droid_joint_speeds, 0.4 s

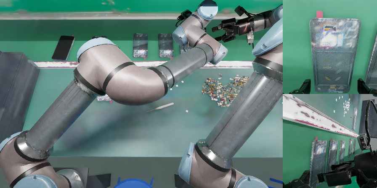R joints 57 -41 65 -70 -40 -58, 714 -363 115, 5 89 -46, -10 46 88, 88. L joints 41 -25 42 -123 -72 -46, 769 -254 41, 41 0 -91, 0 100 0, 87. Camera 73 0 780, 42 1 -91, 1 -100 -1

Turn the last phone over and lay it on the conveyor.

[0.00, 0.00, 0.00, 0.00, 0.00, 0.00, 0.00, 0.31, -0.10, 0.17, 0.04, -0.15, 0.34, 0.00]
